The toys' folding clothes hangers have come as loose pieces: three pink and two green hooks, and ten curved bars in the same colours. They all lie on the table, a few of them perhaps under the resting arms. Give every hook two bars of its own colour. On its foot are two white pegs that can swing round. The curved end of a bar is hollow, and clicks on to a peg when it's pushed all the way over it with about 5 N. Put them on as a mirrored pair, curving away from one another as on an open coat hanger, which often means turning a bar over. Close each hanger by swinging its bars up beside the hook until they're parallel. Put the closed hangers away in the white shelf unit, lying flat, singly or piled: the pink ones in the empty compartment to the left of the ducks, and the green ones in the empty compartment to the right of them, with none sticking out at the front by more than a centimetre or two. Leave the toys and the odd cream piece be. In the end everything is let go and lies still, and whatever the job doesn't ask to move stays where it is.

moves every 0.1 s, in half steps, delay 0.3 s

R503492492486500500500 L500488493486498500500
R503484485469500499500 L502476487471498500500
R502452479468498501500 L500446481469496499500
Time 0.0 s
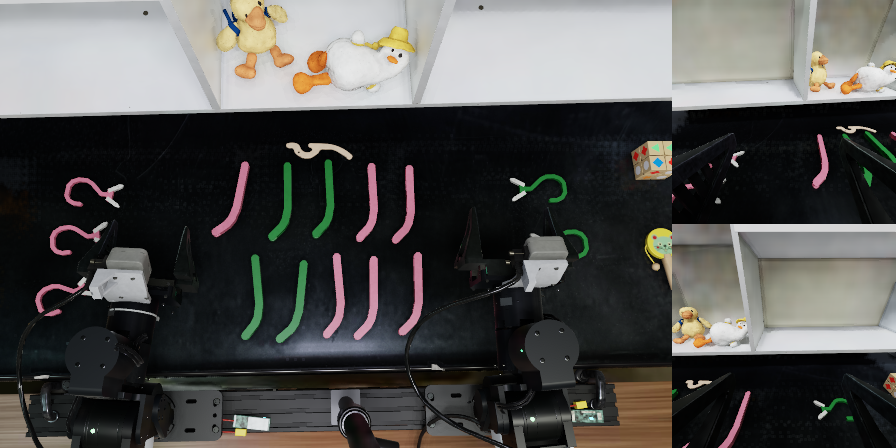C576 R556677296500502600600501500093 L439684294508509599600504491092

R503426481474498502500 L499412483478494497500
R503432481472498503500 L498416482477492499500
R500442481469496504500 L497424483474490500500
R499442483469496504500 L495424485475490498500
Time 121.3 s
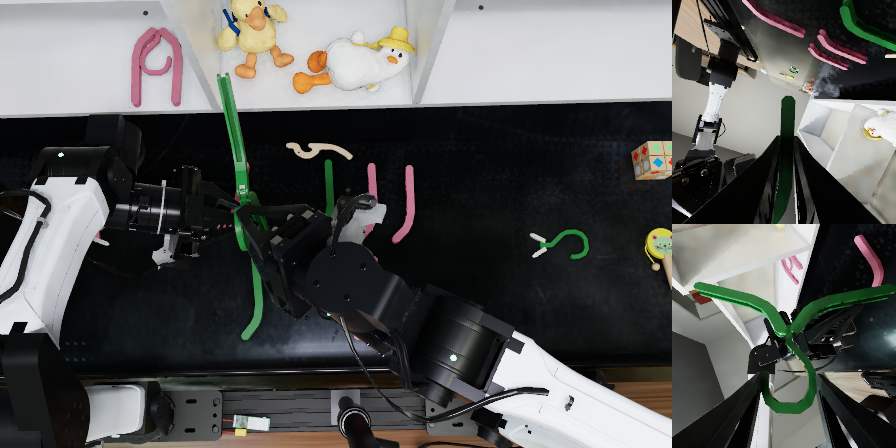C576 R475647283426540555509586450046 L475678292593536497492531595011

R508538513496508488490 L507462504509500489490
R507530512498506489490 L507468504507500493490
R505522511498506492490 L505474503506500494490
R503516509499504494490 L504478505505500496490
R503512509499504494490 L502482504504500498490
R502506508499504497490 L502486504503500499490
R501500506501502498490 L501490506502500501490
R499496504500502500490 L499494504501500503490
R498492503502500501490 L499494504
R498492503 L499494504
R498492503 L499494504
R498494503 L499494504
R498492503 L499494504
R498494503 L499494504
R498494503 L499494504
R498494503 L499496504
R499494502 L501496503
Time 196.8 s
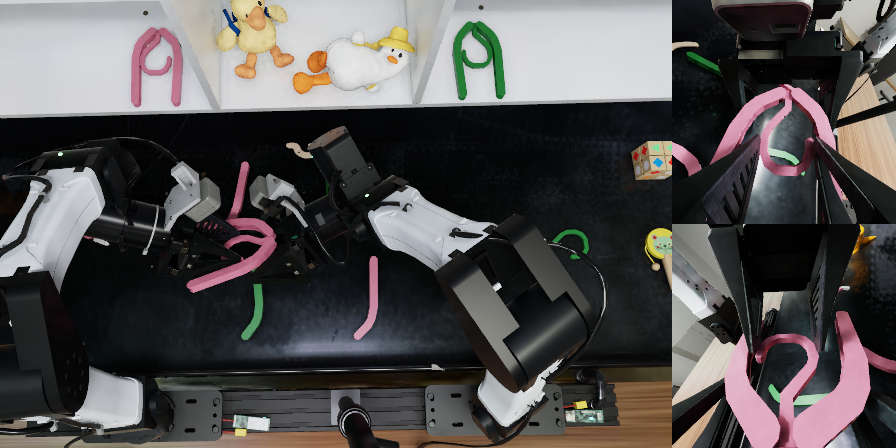C576 R470698284413532462485556582086 L467693287588546488516447416046

R501500506 L483518493495502516490
R501500506 L483520493495502516490
R501500506 L483520493495502516490
R501502506 L483518493495502516490
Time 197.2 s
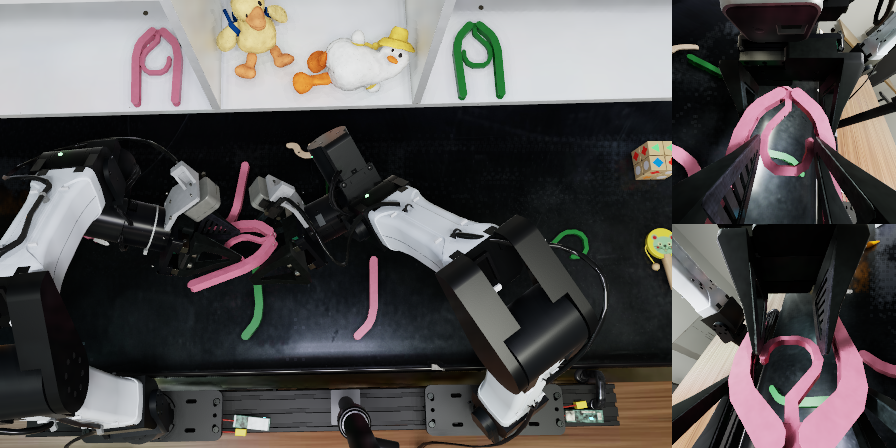C576 R470698284413531461483554583086 L468693288588545488516447416046

R500506507 L484518495496502514490
R500506507 L484518495496502514490
R498506506 L484516495496502514490
R499506504 L487512498496500509490
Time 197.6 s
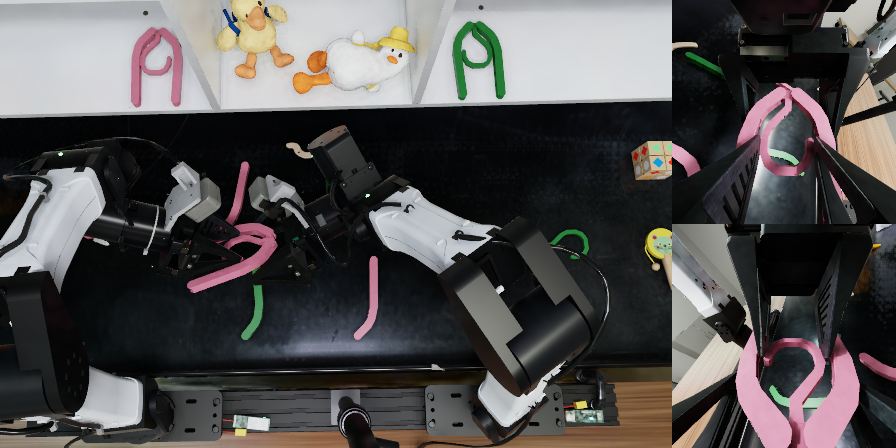C576 R470697284413531461482553583086 L467693287588546487516447416046

R502506501 L493506500
R505520496494502494500 L503492509503496495490
R505528496494504491500 L508484513505494489490
R506536502494506487500 L512480510504494486490
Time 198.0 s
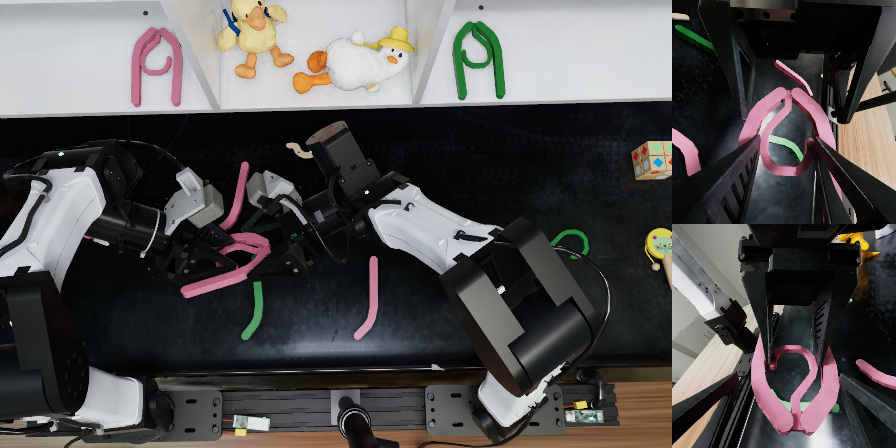C576 R469694285413529461480551584087 L465697285582554482518446418046

R506538502494508487500 L512480510504494486490
R506536502494506487500 L511480509504496486490
R506534499494506487500 L509484508505496489490
R507530497495504489500 L506488506504498493490
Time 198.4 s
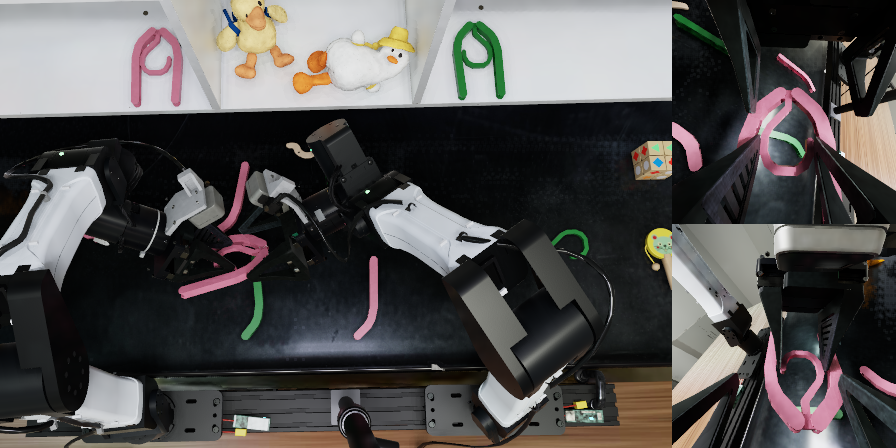C576 R469693284412527460477550584087 L464698285581556482519446418046

R507528497494504491500 L504488505504498493490
R505526496493502493500 L504490505504498493490
R505524496493502493500 L504490505504498493490
R505522496493502493500 L504488505504498493490
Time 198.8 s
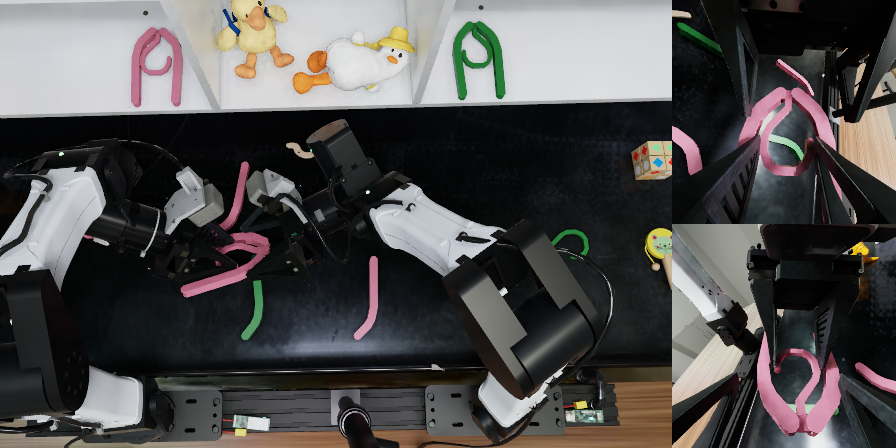C576 R469694285412529462480550584087 L465697286582554483519446418046

R505520496494502494500 L504488508504498493490
R505520496494502494500 L504488508503498495490
R503518495494502494500 L504488508503498495490
R503518495494502494500 L504488508503498495490
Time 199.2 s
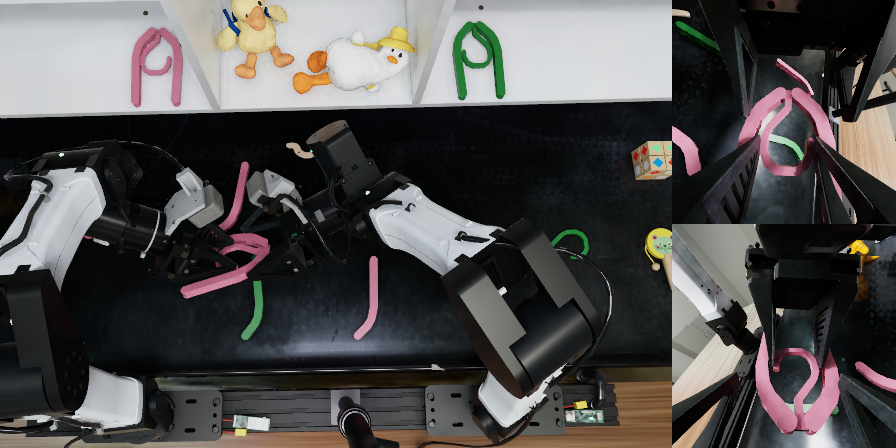C576 R469694285412529462480550584087 L465697285582554483519446418046

R528514504494502494506 L504490508503498495490
R551512510494502494506 L504490508503498495490
R569510515496502495500 L503490509503498495490
R568500516 L500496507
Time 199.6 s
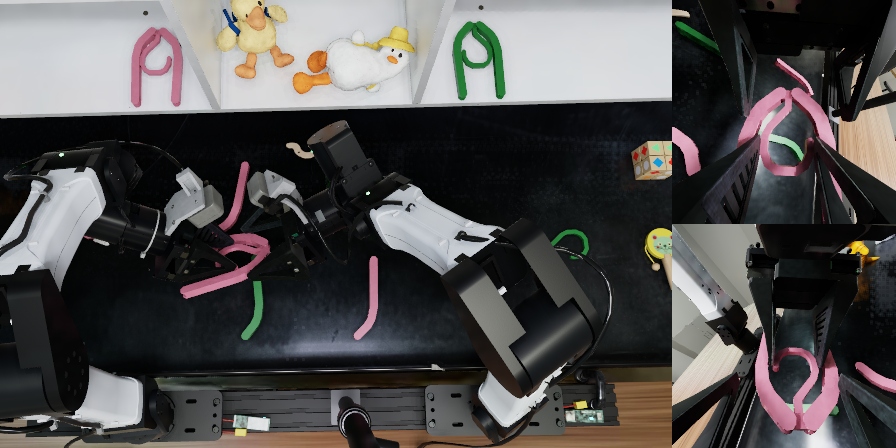C576 R470694285412529461479550584088 L465697285583554483519445418046

R561466531524500511500 L472514510501492517490
R558454538532504509500 L448520521499482528490
R561454542533510505500 L431516529495470533490
R565452540533512500500 L426518528491468535490
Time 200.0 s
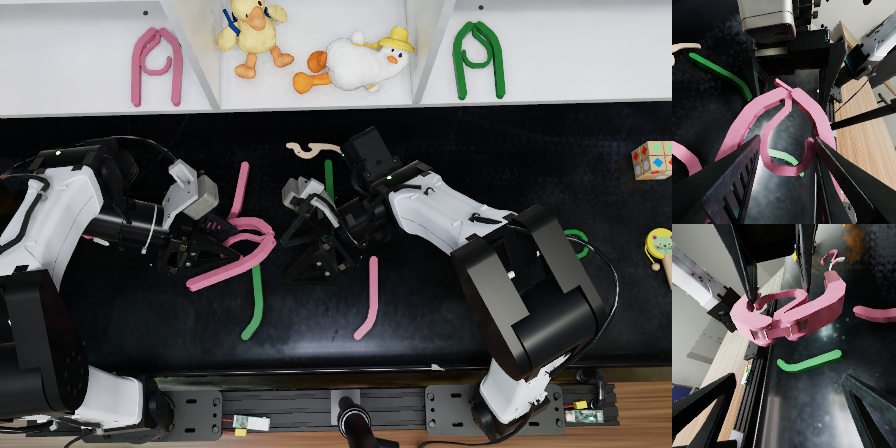C576 R483702283416535460493567574092 L467693288588546489517447417046

R570454532529514495500 L425518527489466536490
R572462526526514493500 L424520529487464534490
R573468527524514489500 L421520529486462536490
R573470527524514489500 L421520529484460535490
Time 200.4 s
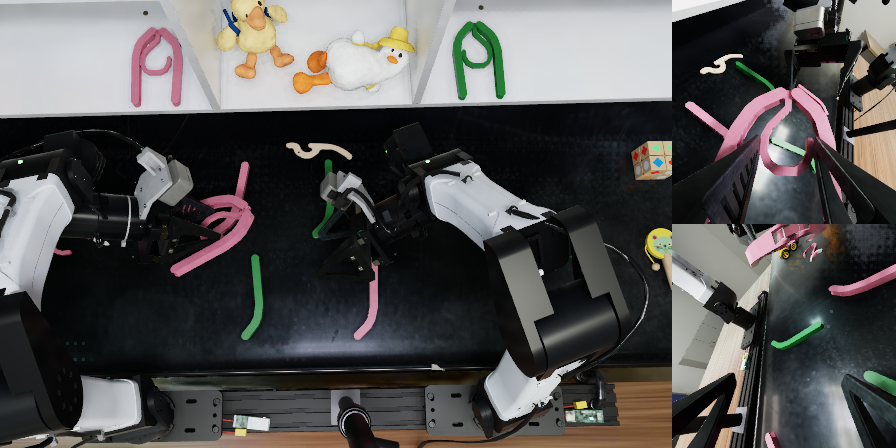C576 R496702286416542467504567574092 L458691296586550507534454418046

R575474528523514487500 L420520531484458535490
R576474526524514485500 L419520533484456532490
R579476526523514484500 L418520534484454532490
R579478526521514483500 L419520535484452532490
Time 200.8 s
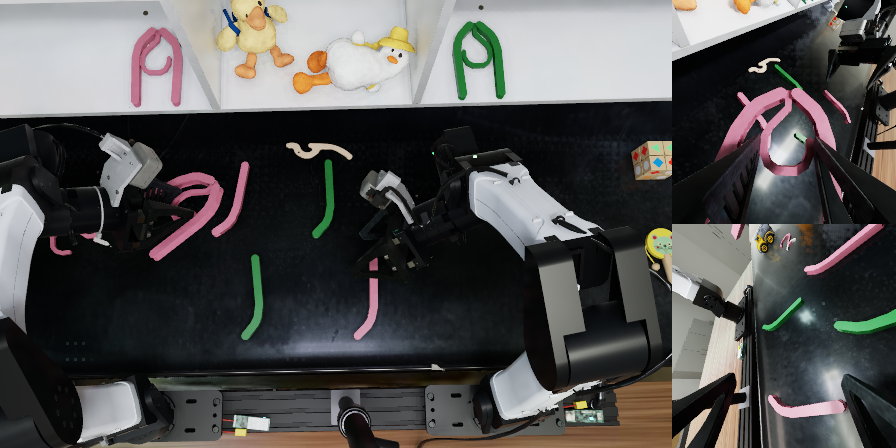C576 R510703286418552474521568571092 L448689303578557525553460425046

R581480527522514481500 L418520537485450531490
R582482525520514480500 L417522539483448530490
R582482525521514478500 L416524540481446528490
R583484526520512477500 L414524544481444528490
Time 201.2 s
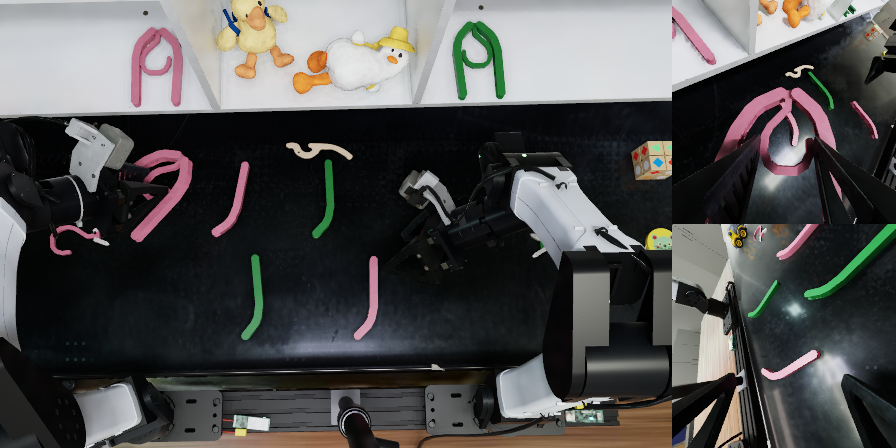C576 R522704287423560481535566566092 L439688310568562539568467435046

R584484524518512476500 L412522547484442528490
R588484527518514476500 L410520549486440529490
R589484532519514474500 L409524550487438527490
R591482536520514473500 L412526554487438527490
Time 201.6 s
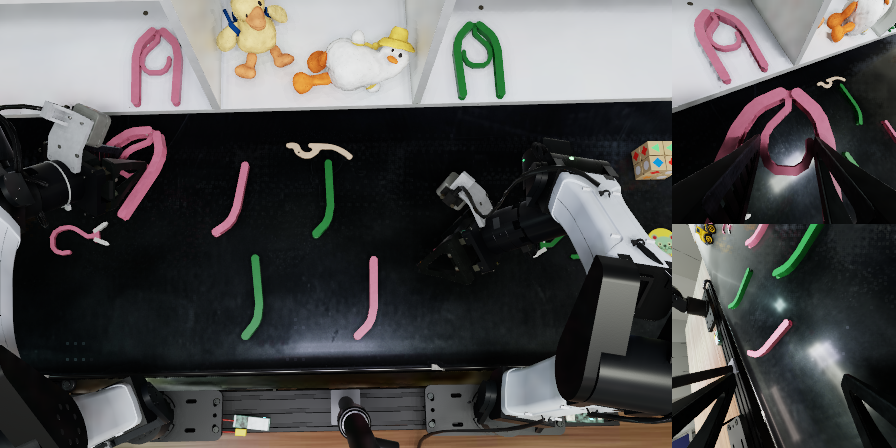C576 R538706287430571487552562558092 L429687319552566554583475451046

R593480537520512470500 L417530558485436526490
R597478542520514470500 L420536560485436523490
R600480542518514469500 L426542561485438523490
R601482540518514469500 L427542564486436524490
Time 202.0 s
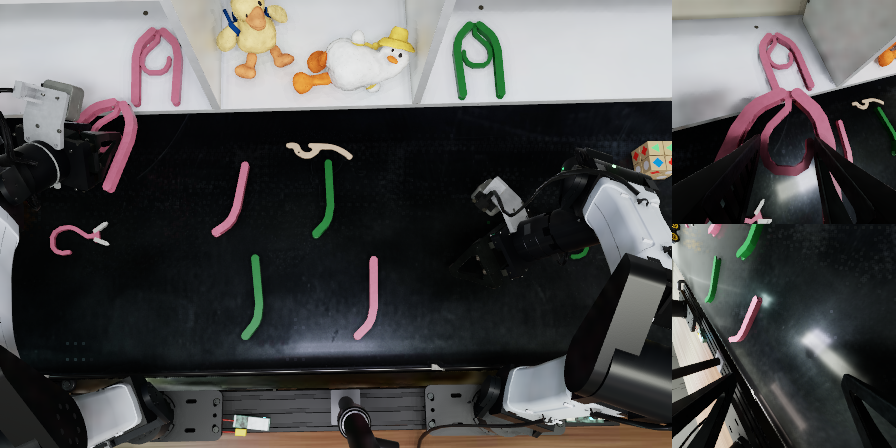C576 R551709286439579491566557549092 L419685328533567567594484470046

R601484540516516468500 L432542568487448520490
R602486541514516468500 L436540568486460517490
R604488542512518467500 L444540566488468514490
R607490541512518467500 L457538565488474514490
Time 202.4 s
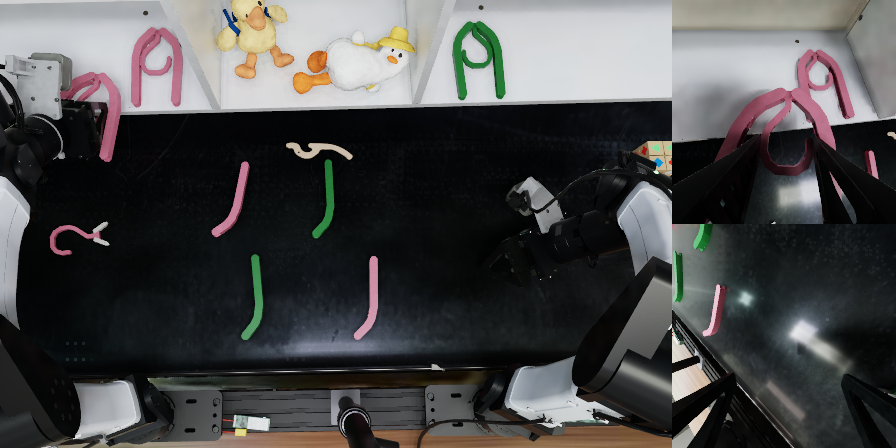C576 R565711286450586494577548541092 L413687339515569571599491489046

R601488540511518464500 L467538557490478512490
R593486540511518464500 L471538551490478512490
R567480540513512473500 L473536530490478512490
R560478540512514474500 L474534526490480512490
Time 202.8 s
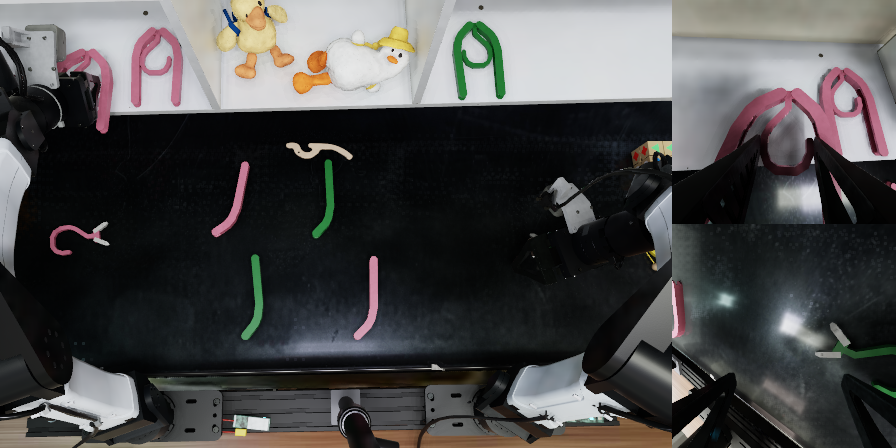C576 R578713286462592496587538531092 L408690351509570571600492495046

R559478541511516472500 L475532527491480513490
R552476541514512476500 L474530521490480515490
R550474540512514474500 L475534520488480514490
R550474540511516472500 L474534521490480512490
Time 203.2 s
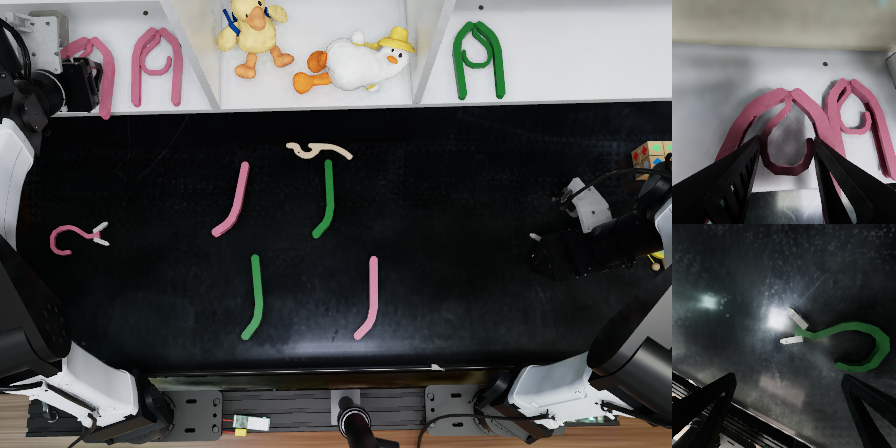C576 R586715286473596495593528523092 L408691356509570571600491496046

R542472542514514476500 L476534515490480512490
R540472538512514474500 L478538512488480511490
R537472539513516473500 L478538515488480514490
R531472540514512476500 L477534513488480514490
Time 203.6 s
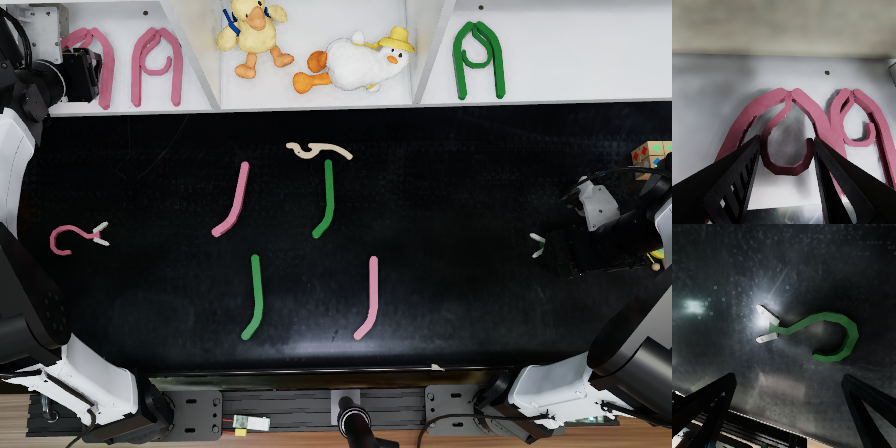C576 R590716286482598494597519515092 L407691359509570571600492496046

R526472536513508480500 L476538511488480514490
R526474534514506483500 L476540511490480512490
R527476535514502485500 L475544512490480512490
R525478535515500488500 L476544515490480512490
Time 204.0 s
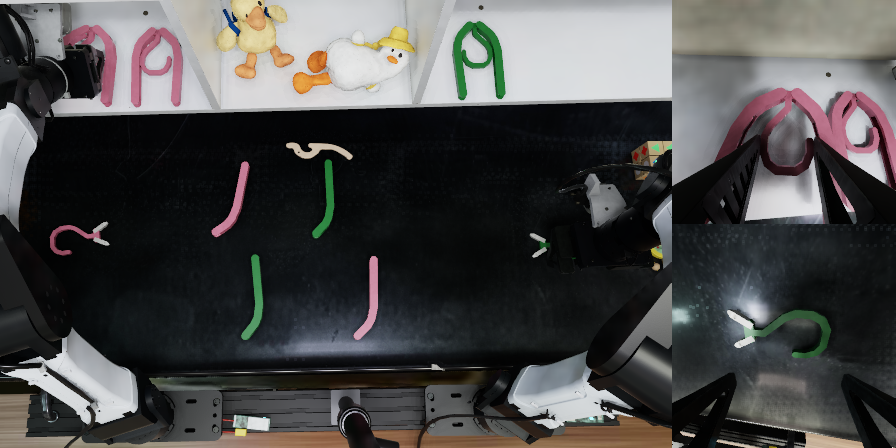C576 R594717287491599493599510506092 L408692361509570571600492496046

R520478535515498491500 L478538512490480512490
R517478535516496494500 L477532509491480513490
R516478534516496494500 L477528506491480513490
R514478533516496494500 L477528506491480513490
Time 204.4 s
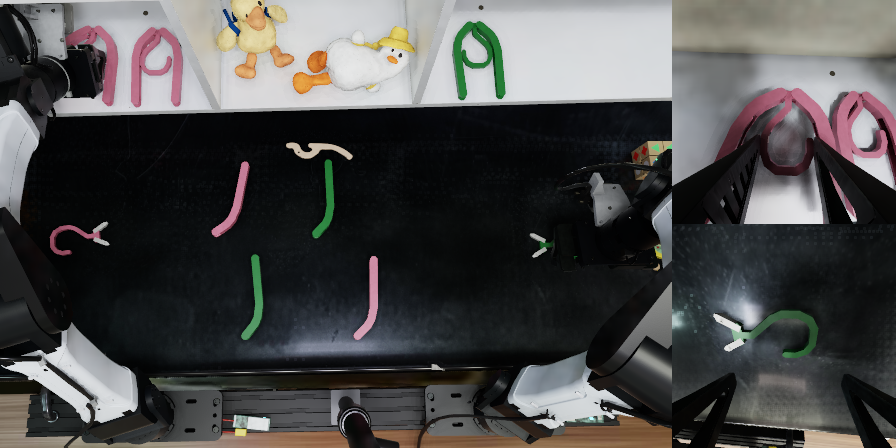C576 R596717287495600492600505503092 L407694362509570570600491496046

R514476533516496494500 L475530505491480513490
R512476532515496495500 L475530505491480513490
R512476529513496494500 L474528502491482513490
R511476527512496496500 L474518500492484512490
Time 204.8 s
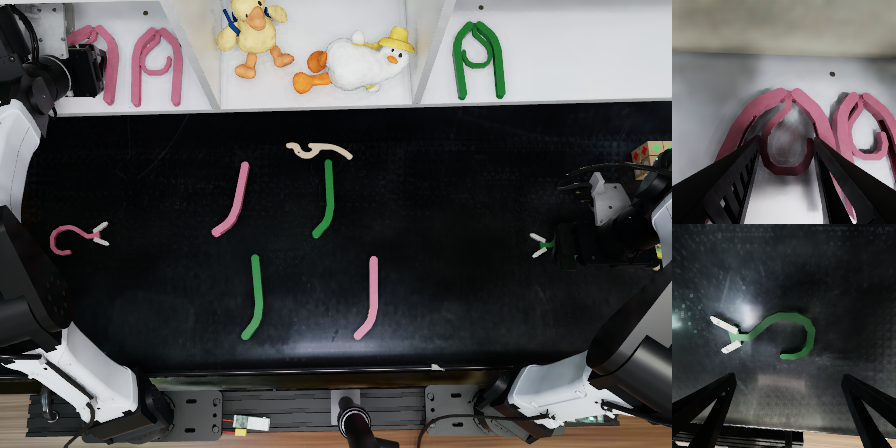C576 R596717287496600493600504503092 L407694362509570571600491496046

R511478524512496496500 L474508500495486511490
R505482518509498497500 L479502498498490511490
R502488511506498499500 L485502497497492508490
R500494507 L492504497497496505490
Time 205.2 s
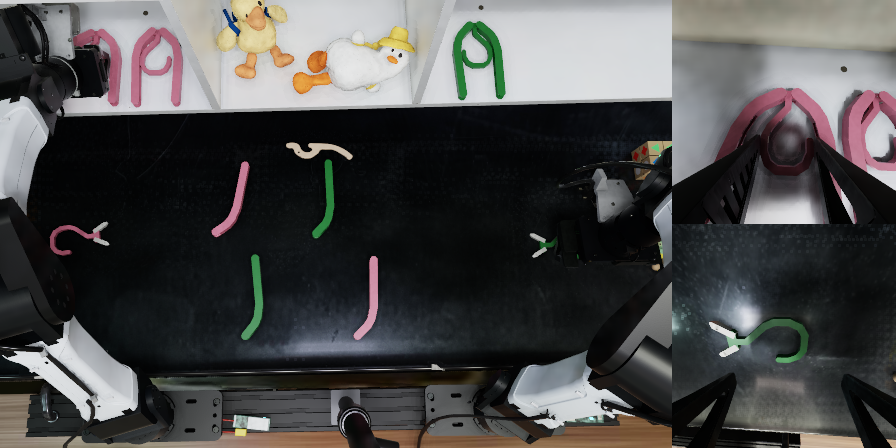C576 R598717289497600495600503504092 L407698363504573569600494501046

R498498503 L497502498
hold
hold
hold
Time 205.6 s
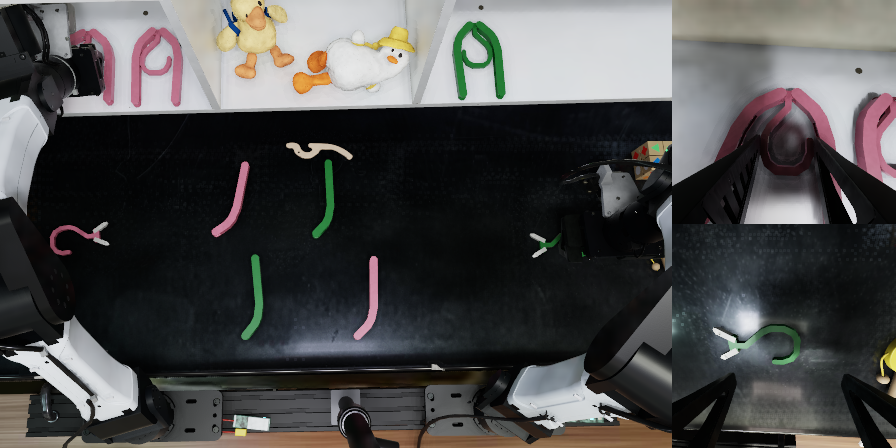C576 R599715291499600499600501505092 L404698363498573568600498505046

hold
hold
R501512503500500500460 L503500499501502498514
R503524509500500500460 L503500499501502498511
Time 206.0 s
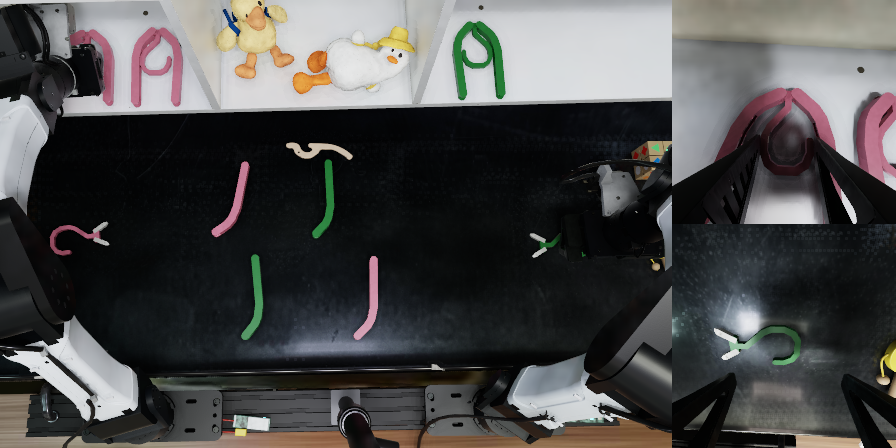C576 R598715291499600499600501505092 L404698363498574568600498505046

R503532509499500502460 L503494499501502498509
R498540506495500504477 L503486499
R496540502495500504489 L501476498514500500500
R496536502495500504500 L500470500526500500500
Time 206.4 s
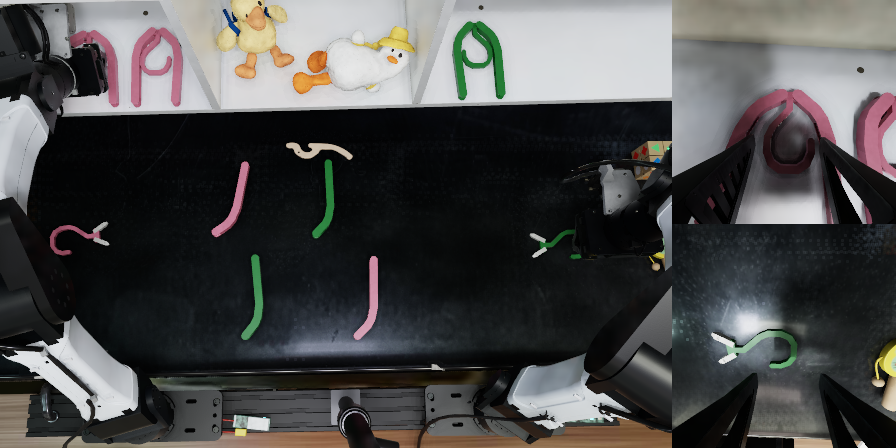C576 R599715293500600501600500505047 L404698363498574568600498505057

R497530498495500504500 L502478489523500498500
R495532497492500504500 L505488477509500497500
R498532499493500503500 L504486479
R499534502 L502482482
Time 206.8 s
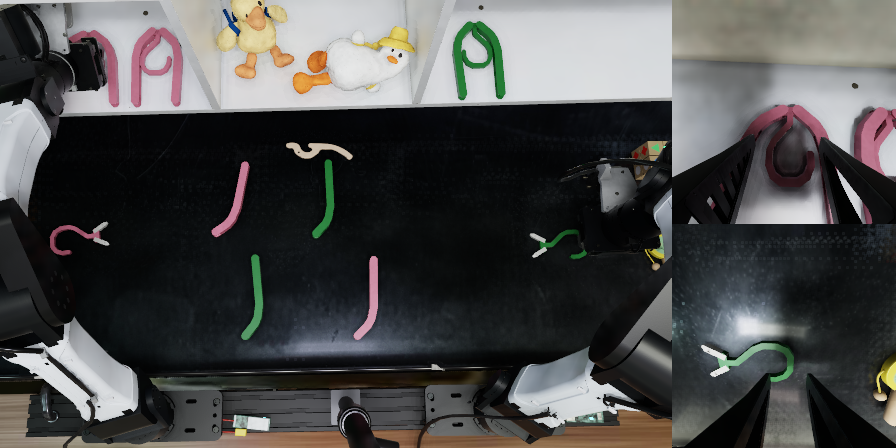C576 R600718294500600501600500505031 L404695366497567574600499505057

R501532503 L501482484
R500526500 L501482484
R498522499 L500484488
R499518497 L500492493
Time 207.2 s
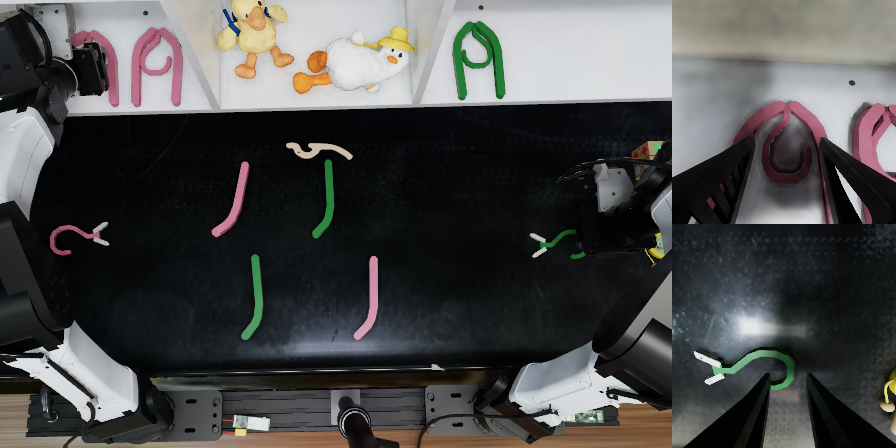C576 R600720295499600501600501506031 L405696365498566575600498504057

R501516498 L498500496
R499516497 L498506496
R499516497 L497504498
R499514497 L496502499
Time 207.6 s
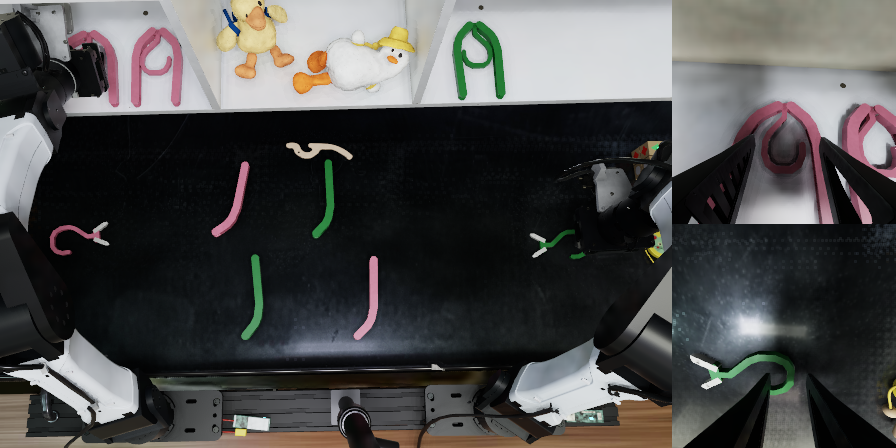C576 R600721295499600500600501506031 L405693363499564577600498504057

R499508497
R501504498
hold
hold
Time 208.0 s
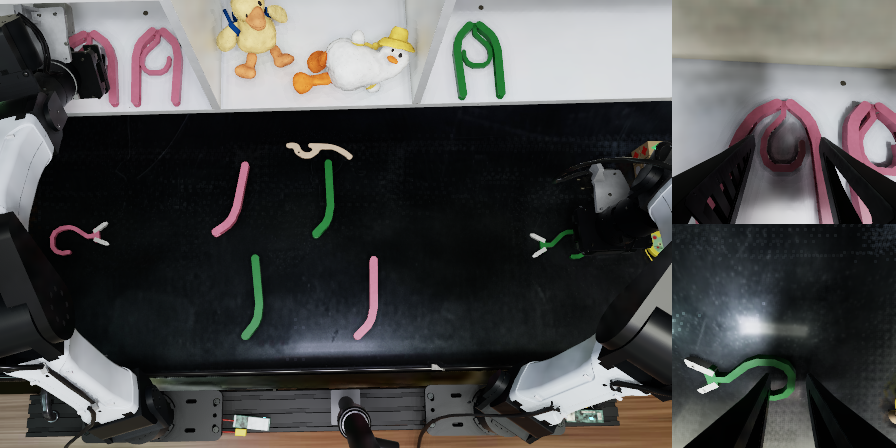C576 R600723295498600499600502506031 L406694363499565576600497504057

hold
hold
hold
hold
L498500506500500500536
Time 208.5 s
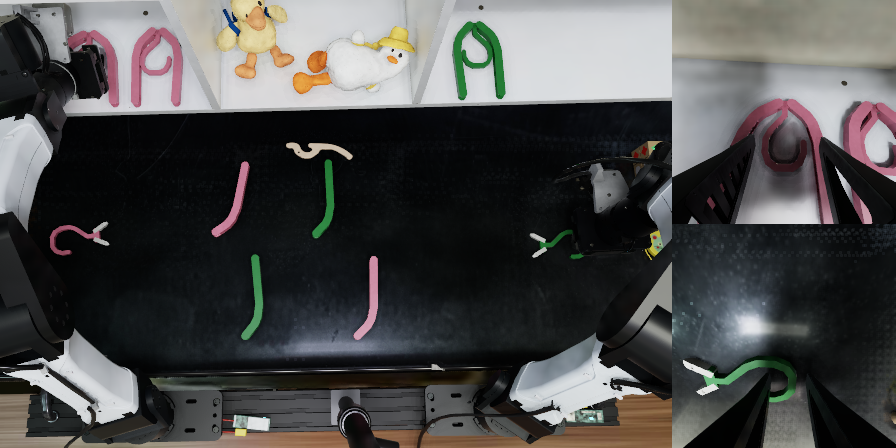C576 R600723295498600499600502505031 L405694363499565576600497504057

L498500511499500502536
L497500522499502502517
L495502530
L493506543496502502500
L494522546492504502500
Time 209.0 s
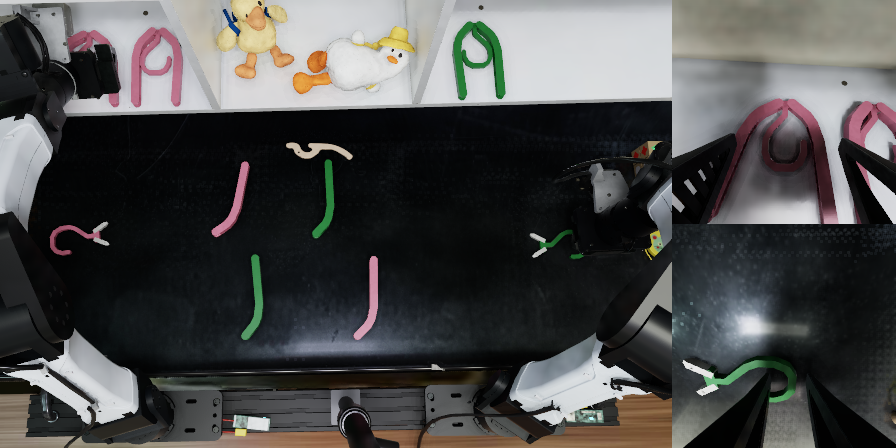C576 R600723295498600499600502505031 L405694363499565576600497504091

L496526546492504502500
L499522542493504503500
L500520536495504504500
L502520533497504505500
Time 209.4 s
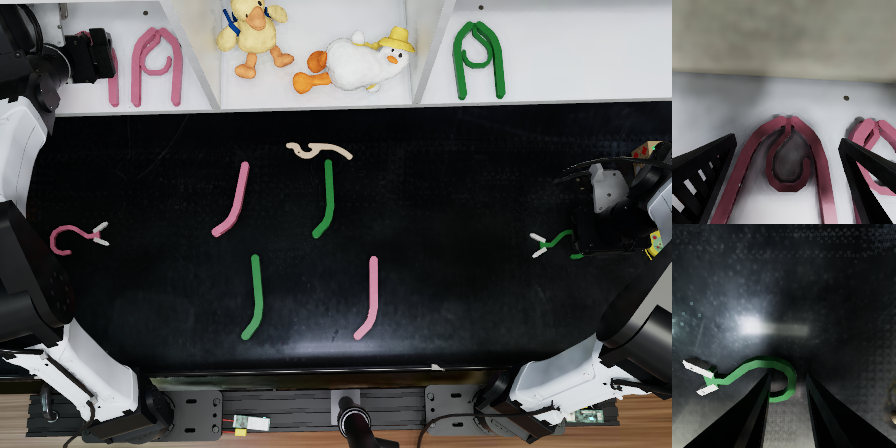C576 R600723295498600499600502505031 L404692368499565576600497504092

L505528522495504504500
L506536516495504504500
L506540513493504503500
L506540513495504504500
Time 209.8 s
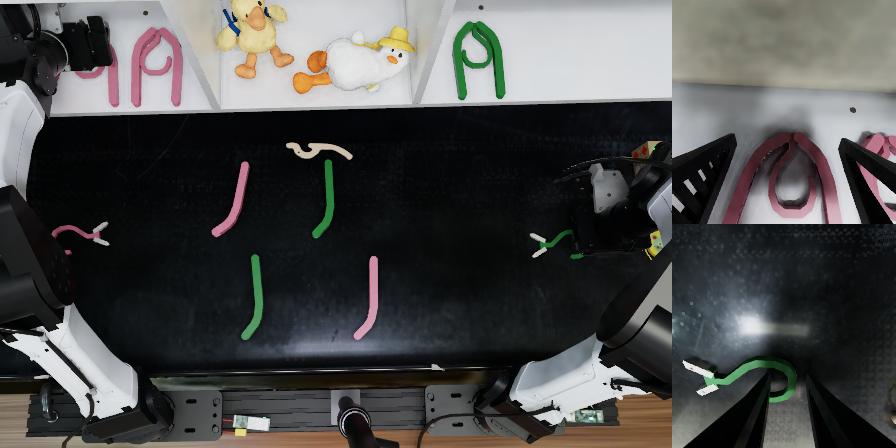C576 R600723295498600499600502505031 L402692373499565576600498504092

L507538514495504504500
L507538514
L507534512
L507530512
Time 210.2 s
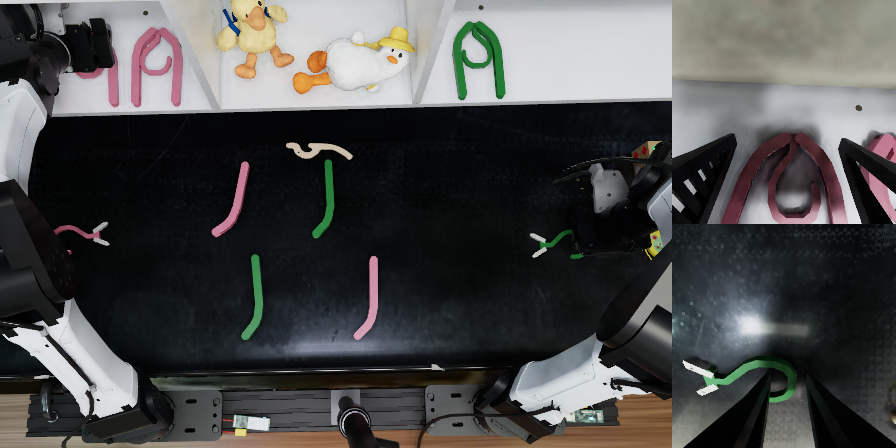C576 R600723295498600499600502505031 L402694373499566575600498503092

L508528510
L508528510
L506528509
L506528509
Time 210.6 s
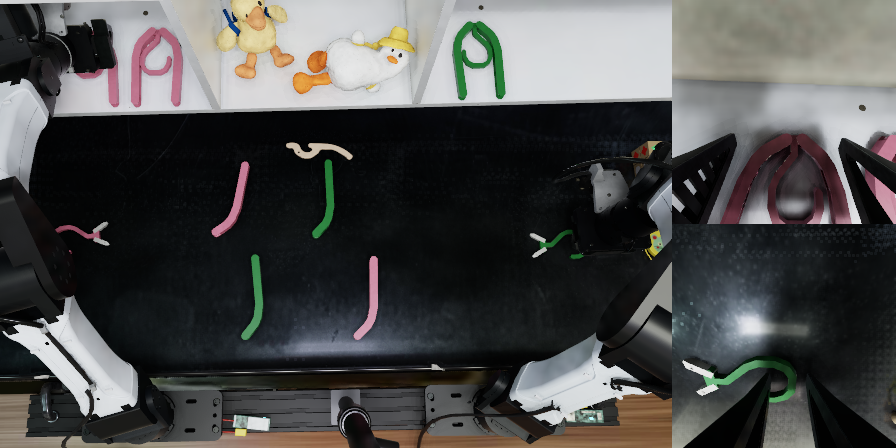C576 R600723295498600499600502505031 L402696374499566575600498503092

L504522508
L504508508
L504498508
L502496504
hold
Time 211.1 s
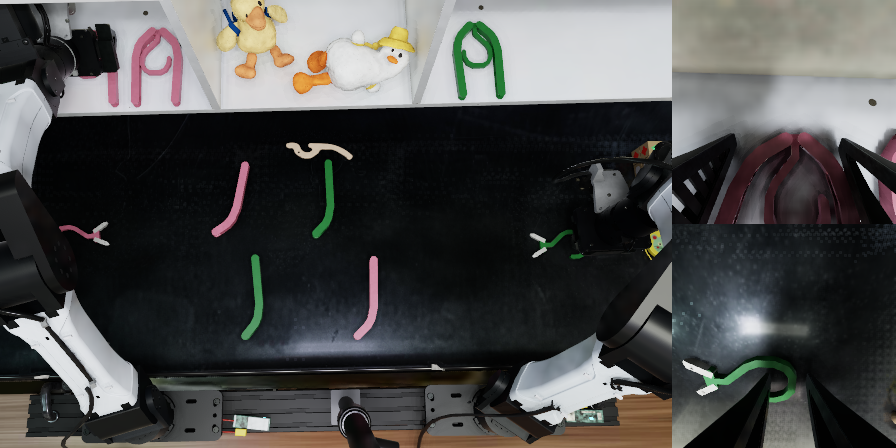C576 R600723295498600499600502505031 L402699374499568573600499502092

hold
hold
R500500500500500500470 L502498501501500498480
R500500500500500500470 L502500501501500498480
R500500500500500500490 L500500500501498498490
